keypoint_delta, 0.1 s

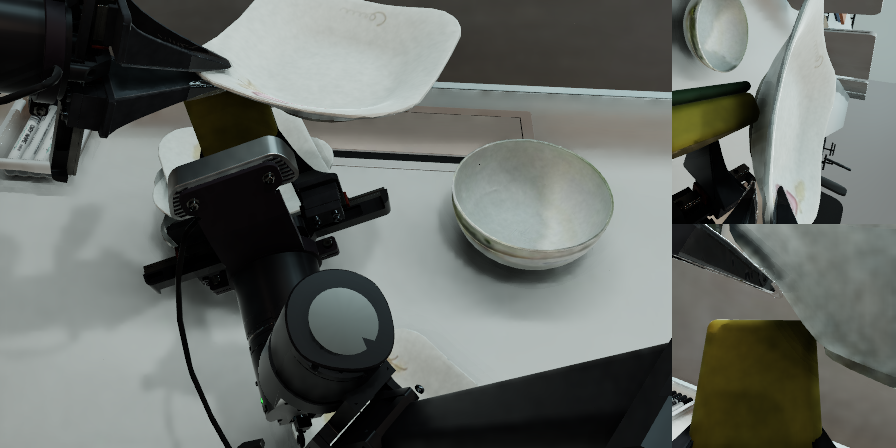R -66 365 408, -27 -25 93, 95 -23 21, 47. L -82 287 396, 87 38 31, 33 -92 20, 9. Camera 609, 0 74 68, 100 0 0

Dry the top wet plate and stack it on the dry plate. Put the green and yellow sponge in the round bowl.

R463479499567491519484513496 L500501501495510498501493502
